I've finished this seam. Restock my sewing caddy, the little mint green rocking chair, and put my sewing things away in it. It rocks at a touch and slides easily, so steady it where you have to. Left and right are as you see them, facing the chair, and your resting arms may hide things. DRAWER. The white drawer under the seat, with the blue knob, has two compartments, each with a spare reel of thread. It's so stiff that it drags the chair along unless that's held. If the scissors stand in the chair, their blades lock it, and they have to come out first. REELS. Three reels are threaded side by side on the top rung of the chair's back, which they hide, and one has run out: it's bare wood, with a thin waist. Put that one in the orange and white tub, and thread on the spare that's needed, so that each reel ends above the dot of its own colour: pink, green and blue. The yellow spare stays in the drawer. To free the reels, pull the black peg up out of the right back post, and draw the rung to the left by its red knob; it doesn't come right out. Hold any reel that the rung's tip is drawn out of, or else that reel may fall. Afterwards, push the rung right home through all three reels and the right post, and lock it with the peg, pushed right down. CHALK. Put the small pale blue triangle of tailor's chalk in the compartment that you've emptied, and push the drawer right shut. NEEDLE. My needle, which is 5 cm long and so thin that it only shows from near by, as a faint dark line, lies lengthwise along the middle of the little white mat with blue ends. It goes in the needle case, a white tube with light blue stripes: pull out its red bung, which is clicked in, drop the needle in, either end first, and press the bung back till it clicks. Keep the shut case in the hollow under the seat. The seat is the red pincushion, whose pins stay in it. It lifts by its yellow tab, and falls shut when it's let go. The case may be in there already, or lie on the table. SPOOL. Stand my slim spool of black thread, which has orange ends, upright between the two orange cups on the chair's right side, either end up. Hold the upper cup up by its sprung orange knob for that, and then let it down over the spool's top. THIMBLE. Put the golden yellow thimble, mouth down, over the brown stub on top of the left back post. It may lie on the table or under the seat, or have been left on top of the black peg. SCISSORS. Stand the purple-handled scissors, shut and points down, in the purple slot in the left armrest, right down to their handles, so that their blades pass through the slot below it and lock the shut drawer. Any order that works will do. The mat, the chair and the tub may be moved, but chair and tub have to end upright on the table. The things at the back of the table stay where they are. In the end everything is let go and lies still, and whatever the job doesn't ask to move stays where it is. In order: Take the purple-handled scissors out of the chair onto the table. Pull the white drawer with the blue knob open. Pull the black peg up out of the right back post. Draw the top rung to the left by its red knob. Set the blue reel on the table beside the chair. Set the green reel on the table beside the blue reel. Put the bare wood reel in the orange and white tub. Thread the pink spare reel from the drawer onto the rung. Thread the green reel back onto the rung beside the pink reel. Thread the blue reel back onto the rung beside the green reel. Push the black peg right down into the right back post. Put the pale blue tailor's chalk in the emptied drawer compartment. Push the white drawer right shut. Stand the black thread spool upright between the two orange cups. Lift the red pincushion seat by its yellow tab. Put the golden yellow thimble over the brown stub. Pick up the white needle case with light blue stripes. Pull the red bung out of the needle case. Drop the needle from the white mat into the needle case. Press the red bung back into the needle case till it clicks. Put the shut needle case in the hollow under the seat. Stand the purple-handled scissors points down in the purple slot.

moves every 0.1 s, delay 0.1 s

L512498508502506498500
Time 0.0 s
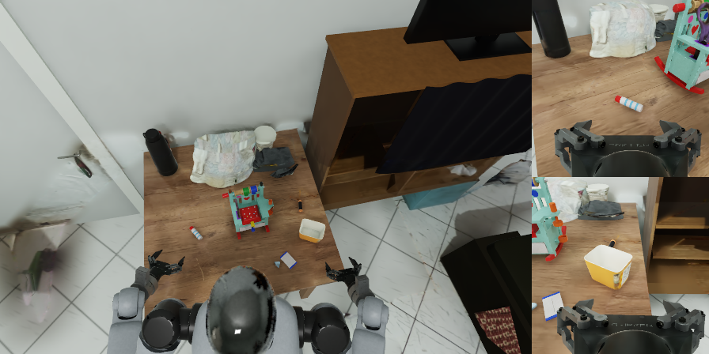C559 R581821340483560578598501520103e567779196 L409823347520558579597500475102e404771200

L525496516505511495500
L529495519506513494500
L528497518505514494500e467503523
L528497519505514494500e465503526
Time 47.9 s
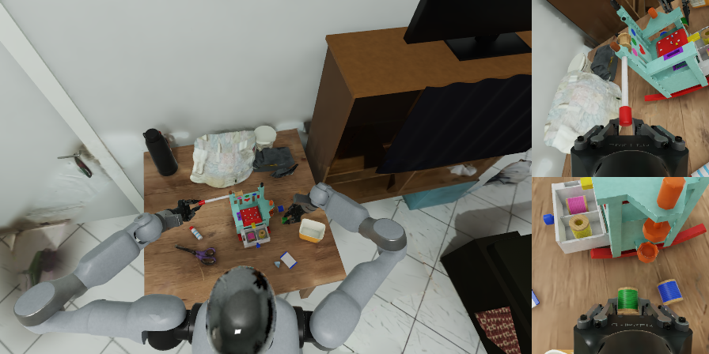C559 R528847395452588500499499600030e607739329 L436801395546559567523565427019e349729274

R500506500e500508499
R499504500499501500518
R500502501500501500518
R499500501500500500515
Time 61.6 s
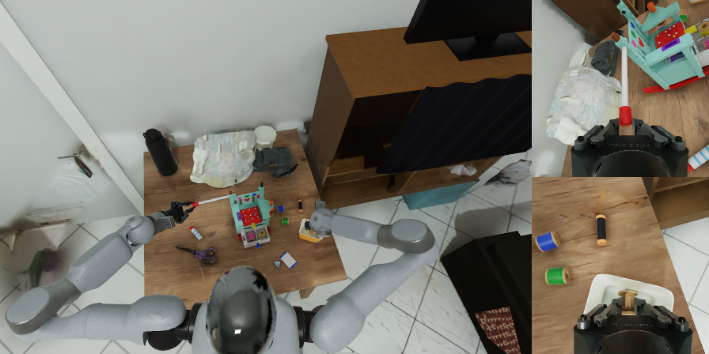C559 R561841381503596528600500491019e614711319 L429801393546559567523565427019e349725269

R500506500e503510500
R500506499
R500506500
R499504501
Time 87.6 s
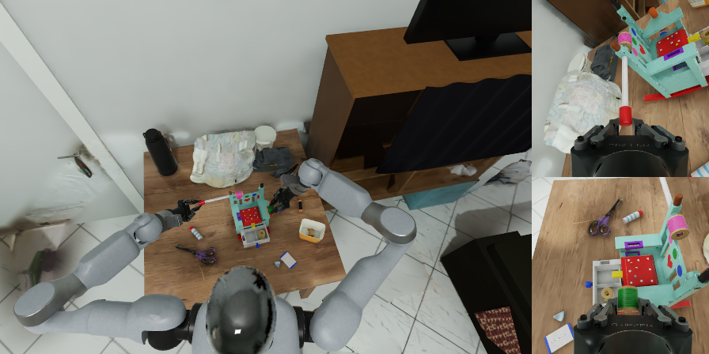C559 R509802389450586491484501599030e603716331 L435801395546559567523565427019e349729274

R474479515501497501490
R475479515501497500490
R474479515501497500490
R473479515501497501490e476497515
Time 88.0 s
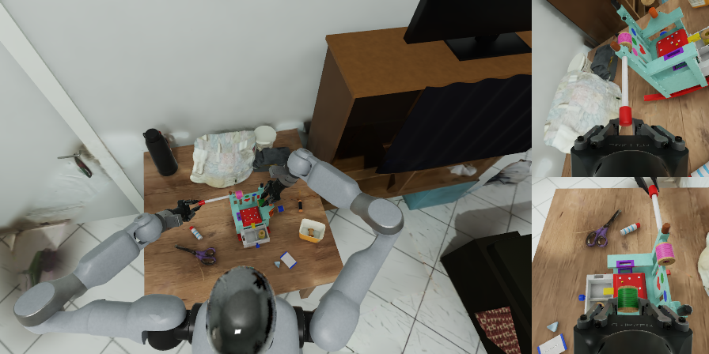C559 R499795393451586488479501598030e594714337 L435801395546559567523565427019e349729274

R475480515501497501490
R478484515501497500490
R481488514
R486489513501498500490
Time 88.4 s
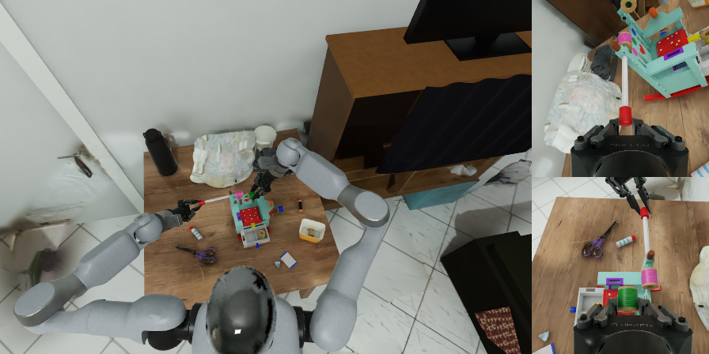C559 R489788398451586487475501597030e585712343 L435801395546559567523565427019e349729274

R491493513
R495497513
R497500512
R498501509
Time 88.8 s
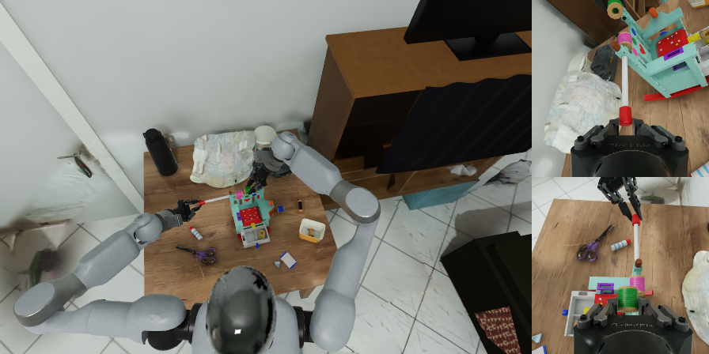C559 R486786403451586486474500597030e579712345 L435801395546559567523565427019e349729274

R498501507
R498501506
R498501506
R498501506e493495501
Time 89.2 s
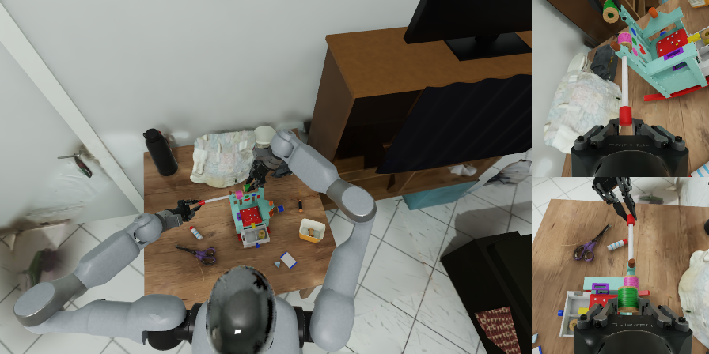C559 R485786406451586487474500597030e576712347 L435801395546559567523565427019e349729274

R499501505e494494501
R501501504
R501499502
hold
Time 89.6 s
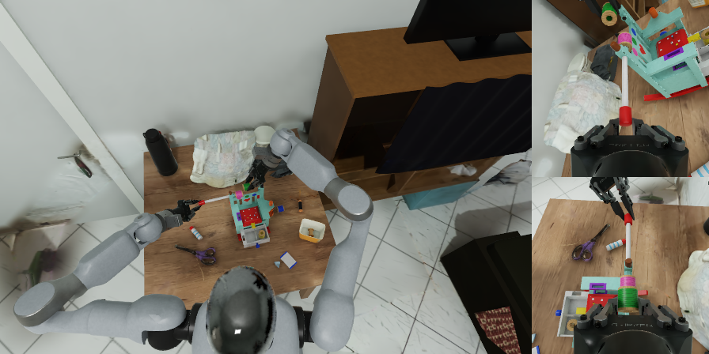C559 R484786407451586486474500597030e574711347 L435801395546559567523565427019e349729274

hold
hold
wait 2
R500503501
R501506501
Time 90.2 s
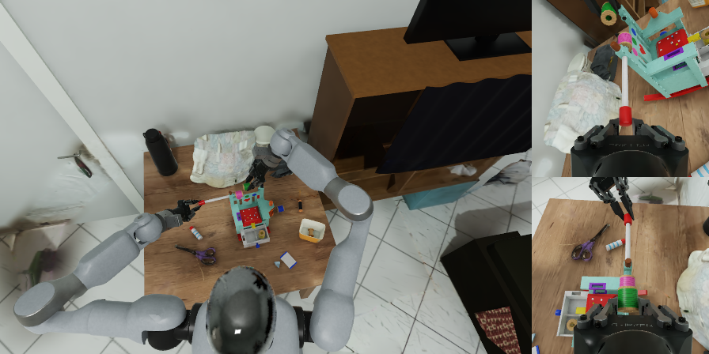C559 R484786407451586487474500596030e574711347 L435801395546559567523565427019e349729274

R501512501
R501518501
R501521500
R501520499
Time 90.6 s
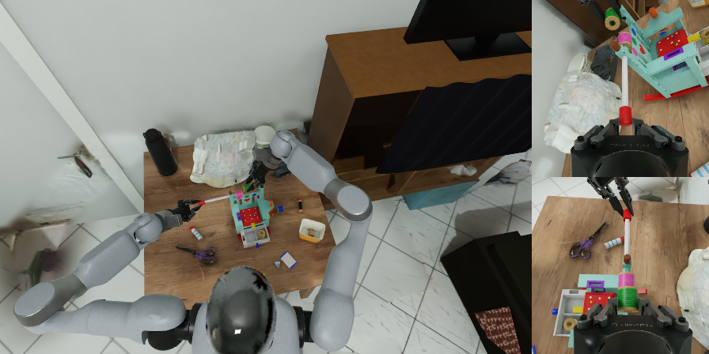C559 R484790408451586487474500596030e574713347 L435801395546559567523565427019e349729274

R500513499
R500511499
R500511499
R501512499
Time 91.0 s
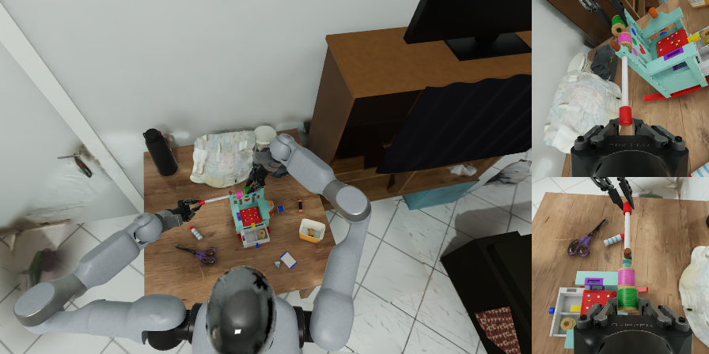C559 R484795408451586487474500597030e574715348 L435801395546559567523565427019e349729274

R501510499
R500508499
R498506499
R496505498
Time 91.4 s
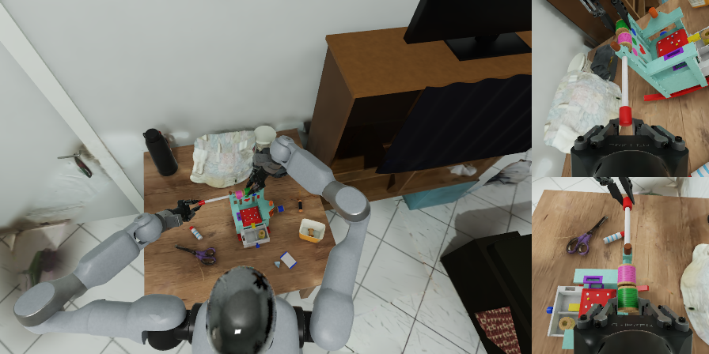C559 R484798408451586487474500597030e574717348 L435801395546559567523565427019e349729274

R495504498
R497504498
R498503498
R499502498
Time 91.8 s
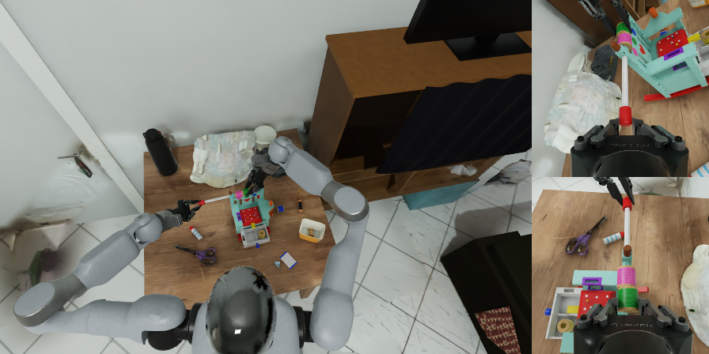C559 R483799408451586487474500597030e573717349 L435801395546559567523565427019e349729274

R500502499
R500502499
hold
hold
hold
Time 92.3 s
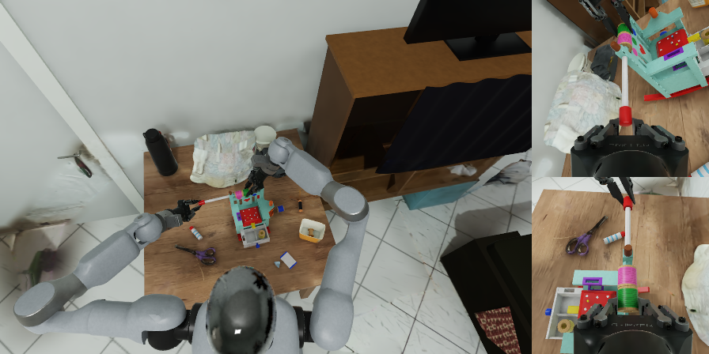C559 R483799407451586487474500596030e573717349 L435801395546559567523565427019e349729274

hold
R500500499
hold
L502500500
L505500501
L507500501
L507499501
